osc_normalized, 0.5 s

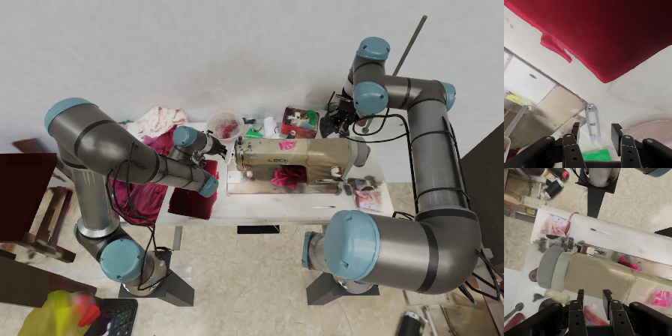R 410 -319 321, 0 0 -100, -25 97 0, 30. L 508 96 45, 36 -42 -83, 75 66 0, 46. Camera -200 -9 1072, 52 0 -86, -1 -100 0

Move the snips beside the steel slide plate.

[0.000, 0.000, 0.000, 0.000, 0.000, 0.000, 0.31, 0.007, -0.012, -0.110, 0.016, 0.019, -0.013, 0.16]
